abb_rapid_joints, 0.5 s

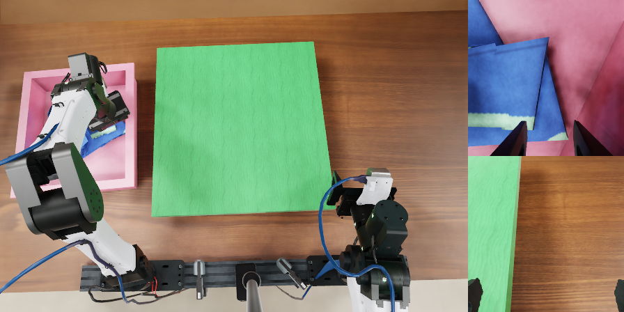R joints -4 0 8 -35 -3 2, 206 -259 120, 89 -3 -45, -6 -100 -4, 92. L joints 12 110 77 -42 -3 -15, 402 336 64, 24 8 -97, 45 -89 4, 31. Camera 18 18 885, 31 0 -95, -3 -100 -1
T_ROB_R: MoveAbsJ [-4.5,0.4,8.4,-34.6,-2.8,1.8], vmax, fine, tool0;
T_ROB_R: g_MoveTo 92.4;
T_ROB_L: MoveAbsJ [11.6,110.4,77.5,-42.5,-2.7,-15.2], vmax, fine, tool0;
T_ROB_L: g_MoveTo 31.2;

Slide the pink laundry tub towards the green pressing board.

T_ROB_L: MoveAbsJ [1.8,108.9,75.7,-42.9,-0.9,-25.6], vmax, fine, tool0;
T_ROB_L: g_MoveTo 31.7;
